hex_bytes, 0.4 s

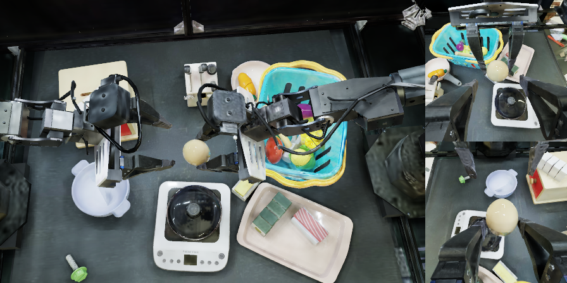R -25 648 260, -80 59 -7, -9 1 100, 41. L -80 599 257, 86 50 7, 9 0 -100, 58. Camera 890, -1 92 40, 100 1 0

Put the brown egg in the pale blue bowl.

80F8067FD7FD800812C207E27FC85B800800800000
